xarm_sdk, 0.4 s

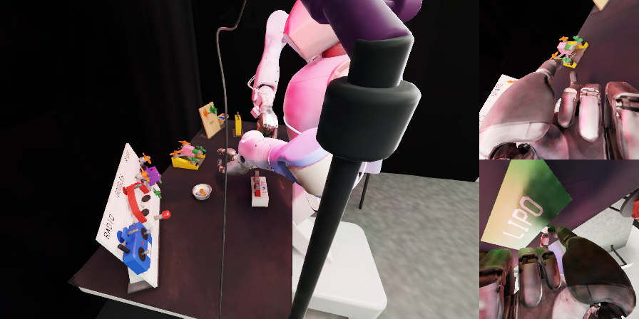R 217 -156 83, 0 0 -100, 6 -100 0, 6, tips -45 -82 194, -43 -94 193, -28 -75 101, -8 -76 93, 11 -84 84. L 426 99 119, 64 -76 -10, -6 8 -100, 26, tips -47 78 194, -46 111 193, -28 79 96, -7 80 91, 13 87 82. Camera 236 816 597, 12 -82 -55, -99 -15 0
right.set_servo_cartesian([217.5, -155.5, 82.8, 179.9, -0.1, 3.2])
right.set_gripper_position(53)
right.move_thumb(-45.4, -81.8, 193.8)
right.move_index(-43.0, -93.5, 193.2)
right.move_middle(-28.2, -74.5, 100.8)
right.move_ring(-8.4, -76.0, 92.9)
right.move_little(11.3, -83.9, 83.7)
left.set_servo_cartesian([425.6, 98.7, 119.0, -95.7, 0.5, -139.7])
left.set_gripper_position(223)
left.move_thumb(-47.3, 77.7, 194.5)
left.move_index(-45.6, 111.3, 193.4)
left.move_middle(-27.7, 78.8, 96.3)
left.move_ring(-6.8, 80.2, 90.7)
left.move_little(12.5, 86.6, 82.2)

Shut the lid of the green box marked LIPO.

right.set_servo_cartesian([217.1, -155.5, 80.1, 179.9, -0.2, 3.2])
right.set_gripper_position(44)
right.move_index(-43.1, -93.6, 193.2)
right.move_middle(-28.1, -74.5, 100.9)
left.set_servo_cartesian([425.8, 98.8, 119.0, -95.8, 0.5, -139.6])
left.set_gripper_position(247)
left.move_thumb(-47.1, 78.1, 194.3)
left.move_index(-45.4, 110.7, 193.1)
